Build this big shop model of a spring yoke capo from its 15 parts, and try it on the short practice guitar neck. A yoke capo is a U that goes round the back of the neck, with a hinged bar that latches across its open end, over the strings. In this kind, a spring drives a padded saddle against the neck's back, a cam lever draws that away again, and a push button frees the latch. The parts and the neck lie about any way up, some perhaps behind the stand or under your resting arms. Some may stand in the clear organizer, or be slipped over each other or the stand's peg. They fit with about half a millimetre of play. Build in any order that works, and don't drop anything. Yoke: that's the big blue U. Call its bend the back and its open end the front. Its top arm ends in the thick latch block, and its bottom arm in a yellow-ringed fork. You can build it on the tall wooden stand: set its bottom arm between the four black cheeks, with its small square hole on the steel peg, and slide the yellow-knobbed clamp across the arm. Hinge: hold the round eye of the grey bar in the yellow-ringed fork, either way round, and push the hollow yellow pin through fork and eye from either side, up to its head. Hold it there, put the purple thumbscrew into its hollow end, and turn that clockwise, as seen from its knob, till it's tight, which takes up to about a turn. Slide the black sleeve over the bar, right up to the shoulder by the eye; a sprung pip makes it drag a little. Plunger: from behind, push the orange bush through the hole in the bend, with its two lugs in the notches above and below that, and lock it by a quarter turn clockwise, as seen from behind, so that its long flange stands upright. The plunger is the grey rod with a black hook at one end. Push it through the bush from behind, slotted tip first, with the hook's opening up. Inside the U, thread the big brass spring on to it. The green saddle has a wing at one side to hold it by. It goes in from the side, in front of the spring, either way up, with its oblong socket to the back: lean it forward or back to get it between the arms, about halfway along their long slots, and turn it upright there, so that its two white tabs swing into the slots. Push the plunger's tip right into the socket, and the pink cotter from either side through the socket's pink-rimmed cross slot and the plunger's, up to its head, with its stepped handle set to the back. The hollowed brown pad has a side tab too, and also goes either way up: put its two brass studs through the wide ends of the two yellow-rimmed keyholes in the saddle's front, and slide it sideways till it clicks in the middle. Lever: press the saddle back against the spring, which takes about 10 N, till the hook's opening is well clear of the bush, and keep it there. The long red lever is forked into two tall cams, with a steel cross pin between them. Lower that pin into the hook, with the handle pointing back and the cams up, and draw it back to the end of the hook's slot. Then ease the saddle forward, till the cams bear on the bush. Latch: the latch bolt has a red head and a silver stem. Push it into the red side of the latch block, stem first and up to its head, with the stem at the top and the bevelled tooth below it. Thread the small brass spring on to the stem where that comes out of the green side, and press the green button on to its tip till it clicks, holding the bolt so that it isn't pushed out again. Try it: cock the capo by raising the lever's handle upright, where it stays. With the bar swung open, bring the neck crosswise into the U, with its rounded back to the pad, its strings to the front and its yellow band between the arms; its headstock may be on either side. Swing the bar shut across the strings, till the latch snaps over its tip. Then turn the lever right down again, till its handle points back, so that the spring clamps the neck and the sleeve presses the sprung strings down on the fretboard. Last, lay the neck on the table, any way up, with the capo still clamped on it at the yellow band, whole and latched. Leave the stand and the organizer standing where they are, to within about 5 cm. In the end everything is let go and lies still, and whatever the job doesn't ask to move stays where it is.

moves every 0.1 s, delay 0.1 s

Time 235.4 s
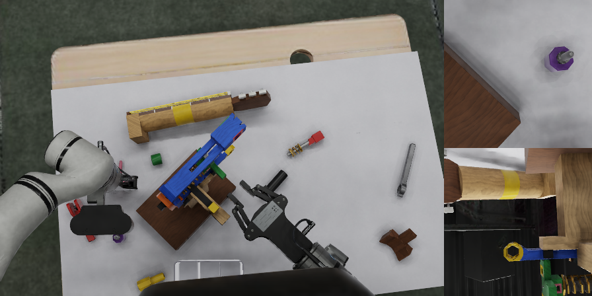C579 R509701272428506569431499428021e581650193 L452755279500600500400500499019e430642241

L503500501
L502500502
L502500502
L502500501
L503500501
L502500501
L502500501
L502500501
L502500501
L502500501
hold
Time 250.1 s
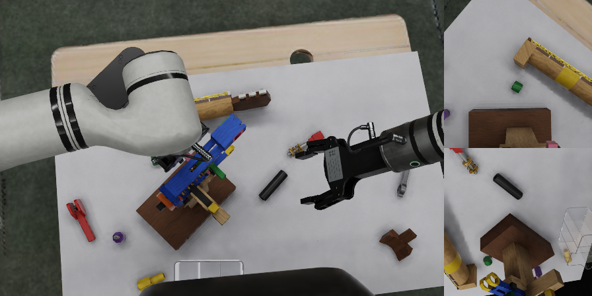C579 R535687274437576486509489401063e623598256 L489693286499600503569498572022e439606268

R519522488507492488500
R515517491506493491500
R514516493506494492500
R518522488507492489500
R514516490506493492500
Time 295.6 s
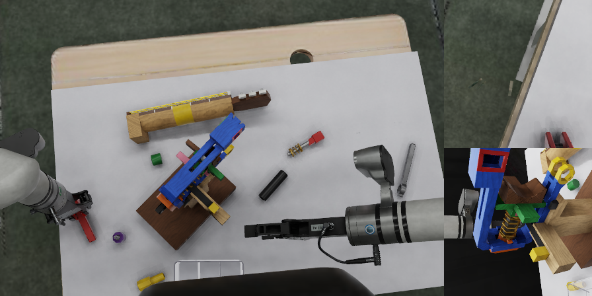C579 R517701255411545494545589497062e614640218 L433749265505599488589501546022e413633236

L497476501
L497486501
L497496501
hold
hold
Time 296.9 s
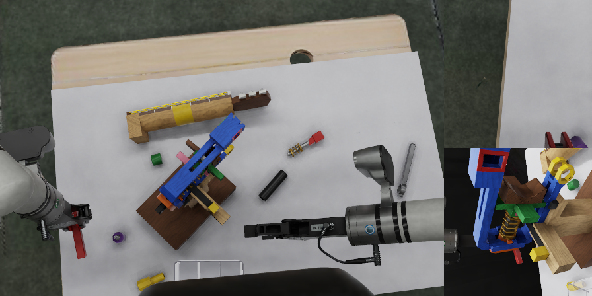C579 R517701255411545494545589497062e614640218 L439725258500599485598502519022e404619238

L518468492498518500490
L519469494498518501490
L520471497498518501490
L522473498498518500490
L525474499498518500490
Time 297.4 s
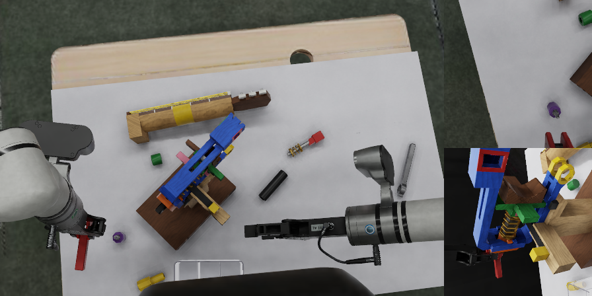C579 R517701255411545494545589497062e614640218 L448709254494598482599504486022e408612247

L526475500498518500490
L527477502498519500490
L528478503498519500490
L530480505498519500490
L530481507498518500490
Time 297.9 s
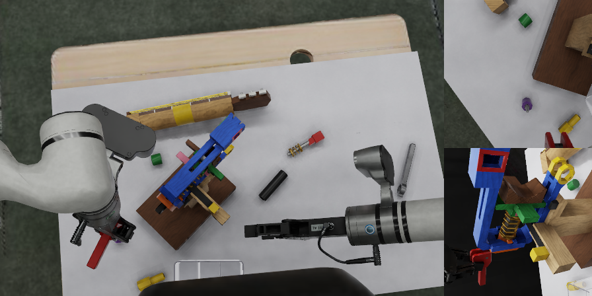C579 R517701255411545494545589497062e614640218 L461697255487598482589503455022e420607259

L526487507498515500490
L520493506498511500490
L515496504499508500490
L512496503499506500490
L509497502499505500490
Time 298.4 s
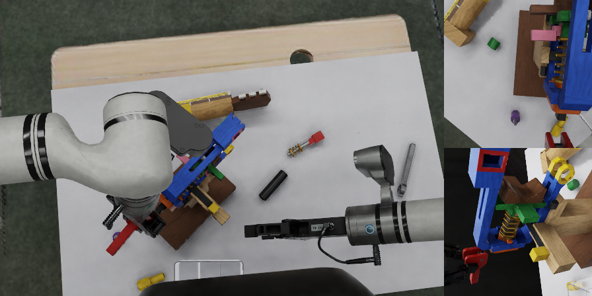C579 R517701255411545494545589497062e614640218 L472692259483597482577502436022e433605266

L506501501499503500490
L505504501499502500490
L504505501500502500490
L505505501500502500490
L505505501500502500490
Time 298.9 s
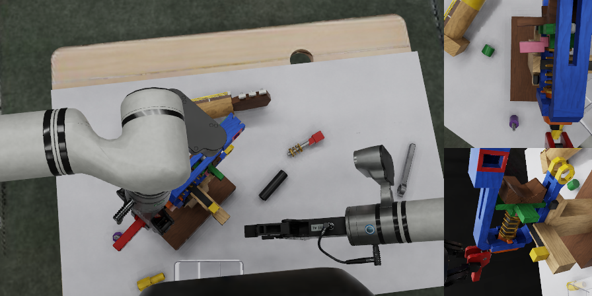C579 R517701255411545494545589497062e614640218 L474692260482597483574501433022e437605268

L505505501500502500490
L502503500
hold
hold
hold
R498500505502506506476
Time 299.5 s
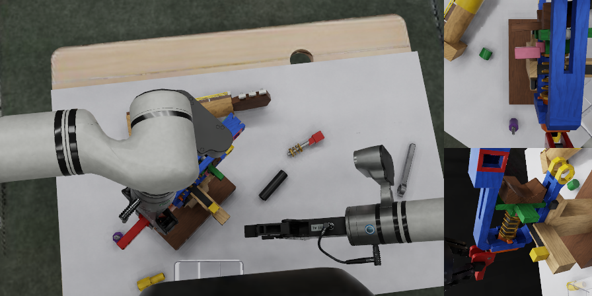C579 R517701255411545494545589497062e613640217 L475694260482597483573502432022e438606268

R496501511504512511476
R494501511502515512485
R493499512503515513500
R493499512503515513500
R493498512503515513500
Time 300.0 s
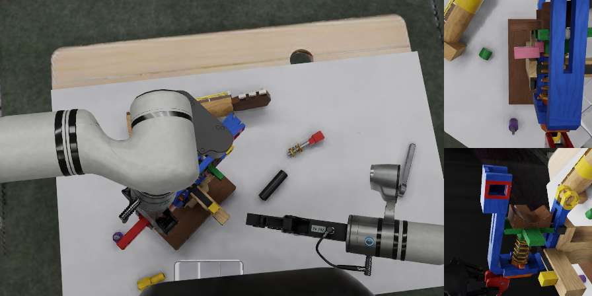C579 R516702260405528517528596497039e604645207 L475694260482597483573501431022e438606268

R493498511503514513500
R494498510502512511500
R495497509502509509500
R497498505501505505500
R497498505501504504500
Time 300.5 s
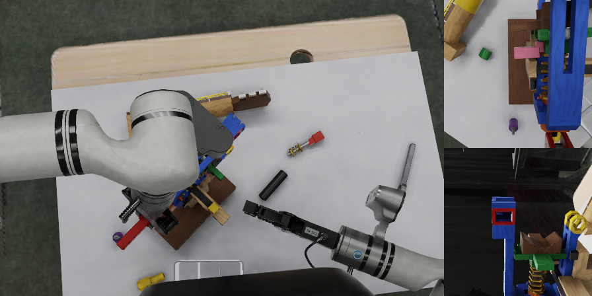C579 R514702265408510537510599498039e591651204 L475694260482597483573501431022e438606268

R498498506502506506500
R497499507502507507500
R496498507502507507500
R497497505501504505500
R497497502
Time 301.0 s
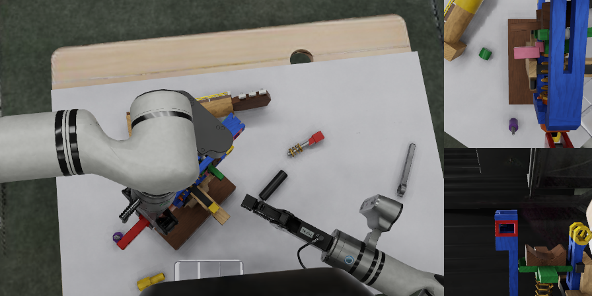C579 R513703268411500546501600501039e585654207 L475694260482597483573501431022e438606268

R499499501
R500500501
hold
hold
hold
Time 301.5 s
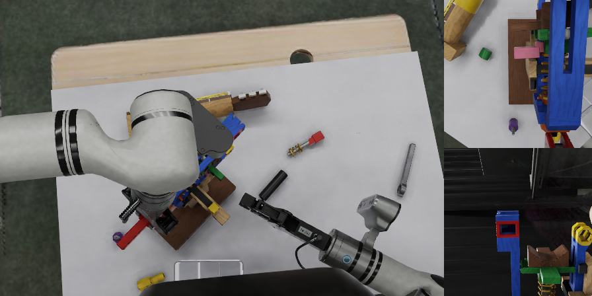C579 R512702268412499547500600501039e584655208 L475694260482597483573501431022e438606268

hold
R492500511
R486500519500499500500
R484500519
R490500513
R490500509
R490501508
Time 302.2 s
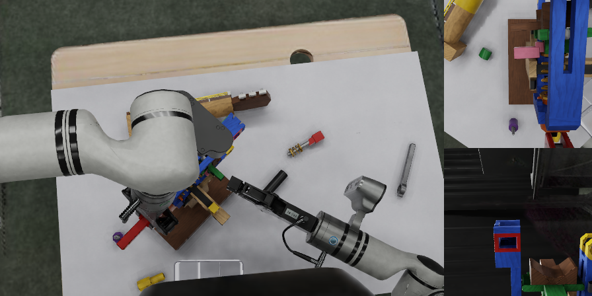C579 R507702275411499546500600501039e582656213 L475694260482597483573501431022e438606268

R490500507500499500500e501501508
R494501505e504500507
R496501504
R496502503
R494500502
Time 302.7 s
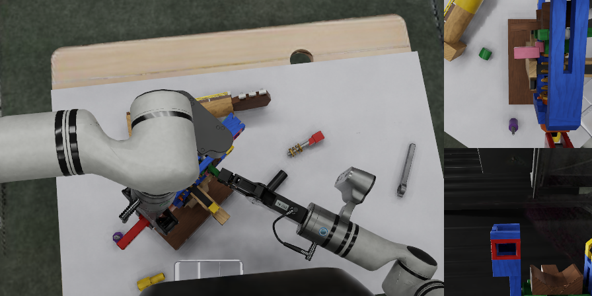C579 R503702278411499545499600501039e582656216 L475694260482597483573501431022e438606268

R494500502
R494500502
R495500502
R497500501
Re505499503
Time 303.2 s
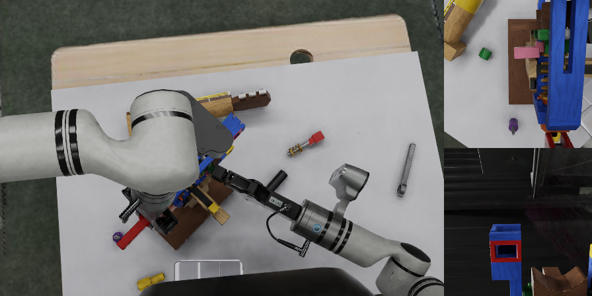C579 R501702279411499546500600501039e581656216 L475694260482597483573501431022e438606268

Re505499503
hold
hold
hold
hold
R500501500500500500462
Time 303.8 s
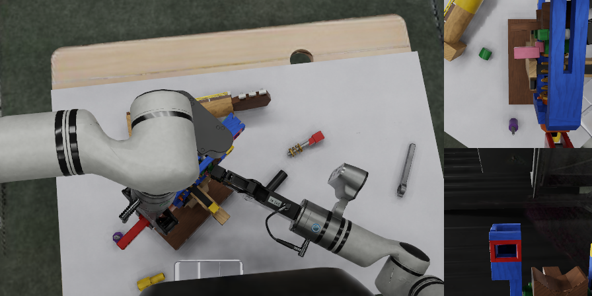C579 R500702279411499545499600501039e582656217 L475694260482597483573501431022e438606268

R500500500500500500462
R500500499500500500476
R499499500500500500480
R499499500500500500480
R500499500500500501480
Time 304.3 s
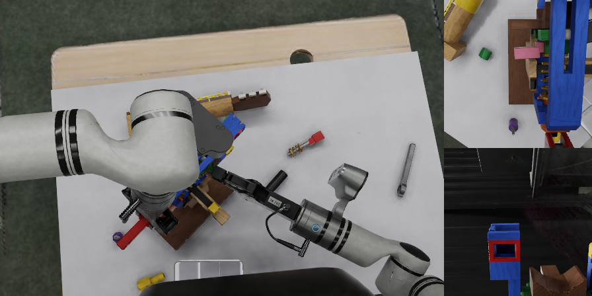C579 R500703279411500545500600501022e582656217 L475694260482597483573501431022e438606268

hold
hold
hold
hold
R497499497
R495499495
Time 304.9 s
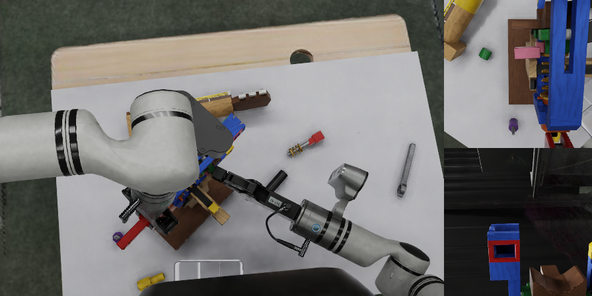C579 R501703279411499545499600501022e581656217 L475694260482597483573501431022e438606268

R493499493
R492499491
R490500489
R488500487
R487499486500497500490e503499497
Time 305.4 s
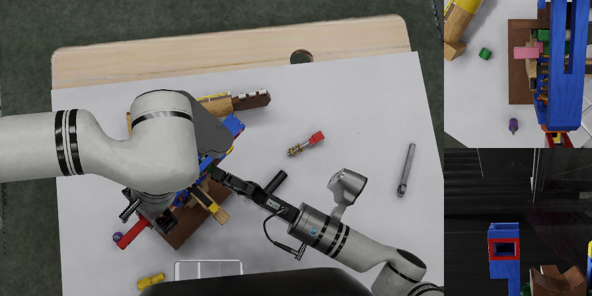C579 R500702279412499548499600501022e581656215 L475694260482597483573501431022e438606268

R487500485500496500490e505499498
R489500487500496500490
R489500487500497500490
R487500486500497500490
R487500485499496500490
